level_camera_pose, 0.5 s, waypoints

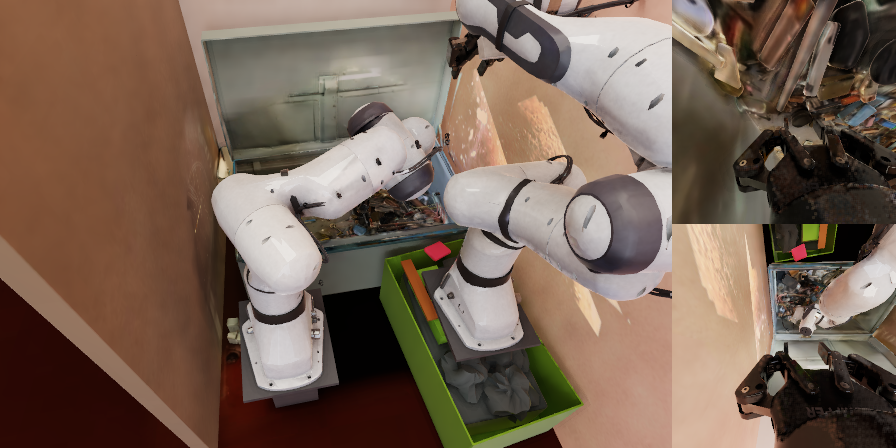R 286 477 844, -6 94 33, -98 1 -19, 56. L 77 1114 1031, -28 96 3, -13 -1 -99, 48. Camera 1138, 0 76 65, 100 1 0
R572619461494594533402501481056 L519778508472596503487499401048

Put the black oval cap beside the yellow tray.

L519781508472596503487499401044
